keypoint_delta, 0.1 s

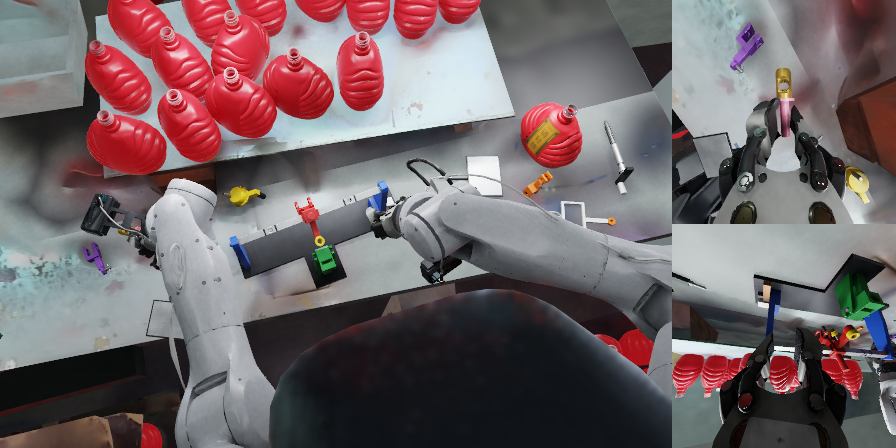R 87 906 320, -24 90 35, -81 1 -58, 29. L -361 985 309, -52 84 15, 27 0 96, 13. Camera 1042, 0 95 32, 100 0 0

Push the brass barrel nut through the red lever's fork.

R497491490479488517480490502 L499500499495498488501498512
